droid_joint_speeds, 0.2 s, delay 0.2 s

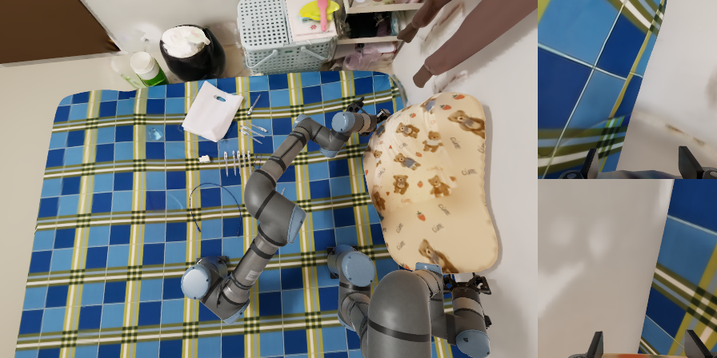R joints -190 -84 -147 -7 125 75, -55 -709 144, 48 -53 -70, -8 76 -64, 71. L joints -130 -153 -46 -24 62 -79, 595 -528 138, 20 -77 -60, 35 -52 78, 71. Camera 153 -23 1144, 23 2 -97, -8 -100 -4

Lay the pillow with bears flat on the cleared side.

[0.02, 0.06, -0.01, -0.09, 0.07, -0.11, 0.20, 0.07, 0.26, -0.51, 0.29, 0.04, -0.06, 0.20]
